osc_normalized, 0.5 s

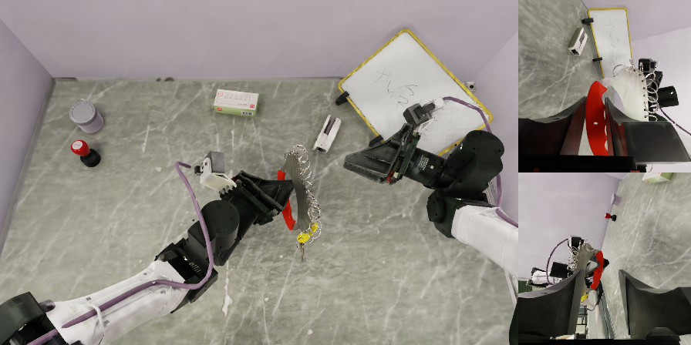R 425 -181 178, 46 89 -5, 27 -19 -94, 51. L 381 -48 151, 84 -50 -20, -5 -44 90, 27. Camera 147 -9 746, 40 1 -92, 1 -100 -1

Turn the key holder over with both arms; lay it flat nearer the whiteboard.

[0.041, -0.346, -0.108, -0.198, -0.209, -0.204, -0.14, -0.143, -0.249, -0.117, 0.368, 0.037, -0.048, 1.00]
